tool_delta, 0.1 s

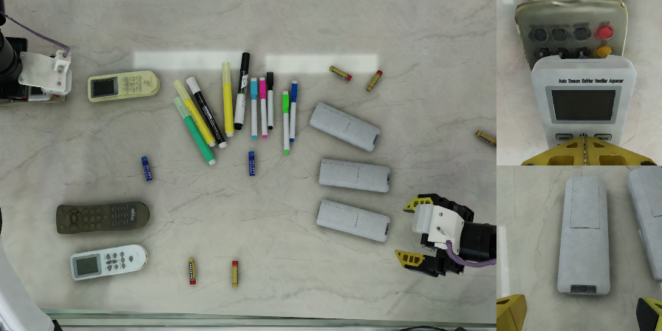R 246 792 48, -74 64 19, 25 0 97, 66. L -410 791 301, -21 98 4, 1 4 -100, 0. Camera 847, -1 98 20, 100 1 0

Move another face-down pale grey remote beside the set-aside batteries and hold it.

R491515527495499495501 L505508517490502502500
